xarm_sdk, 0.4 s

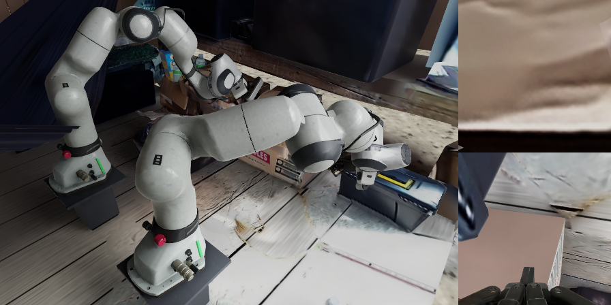R 719 -399 184, 22 73 -65, -96 6 -26, 0. L 752 10 315, 54 -30 -79, -84 -9 -54, 1. Camera -296 -744 921, 61 56 -56, 68 -74 0
right.set_servo_cartesian([719.0, -399.0, 184.2, -158.0, 45.6, -77.2])
right.set_gripper_position(3)
left.set_servo_cartesian([752.3, 9.7, 314.5, -145.8, -17.4, -95.4])
left.set_gripper_position(6)

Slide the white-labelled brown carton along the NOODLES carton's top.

right.set_servo_cartesian([718.9, -398.9, 184.2, -158.0, 45.6, -77.2])
right.set_gripper_position(0)
left.set_servo_cartesian([741.1, -35.0, 317.1, -145.9, -18.4, -93.8])
left.set_gripper_position(3)
